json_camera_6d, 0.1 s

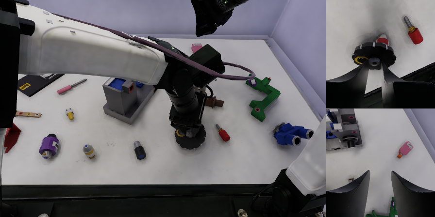R 118 -245 564, -52 -2 86, 60 -73 34, 44. L 74 59 529, 29 41 86, 91 14 -38, 24. Camera 483, 3 -65 -76
{"right": {"position": [0.118, -0.245, 0.564], "rotation": [-0.616, -0.686, -0.388, 0.595, -0.727, 0.342], "gripper": 0.044}, "left": {"position": [0.074, 0.059, 0.529], "rotation": [0.280, -0.901, 0.331, 0.914, 0.145, -0.379], "gripper": 0.024}}

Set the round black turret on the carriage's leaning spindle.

{"right": {"position": [0.118, -0.245, 0.564], "rotation": [-0.616, -0.686, -0.388, 0.595, -0.727, 0.342], "gripper": 0.044}, "left": {"position": [0.075, 0.049, 0.520], "rotation": [0.281, -0.903, 0.324, 0.915, 0.150, -0.376], "gripper": 0.000}}
